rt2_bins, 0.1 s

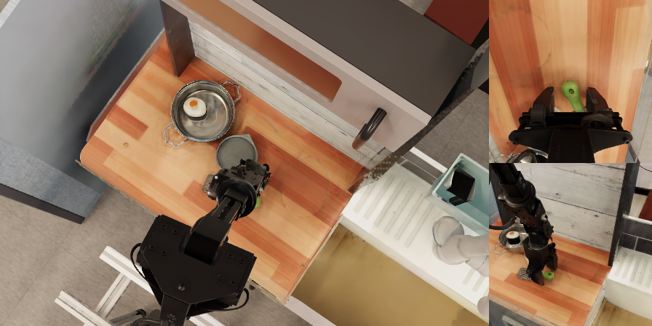R 254 58 20, 0 0 -100, -100 3 0, 42. Camera 158 -7 1064, 13 9 -99, 59 -81 0

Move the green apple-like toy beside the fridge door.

0 128 128 128 128 128 128 239
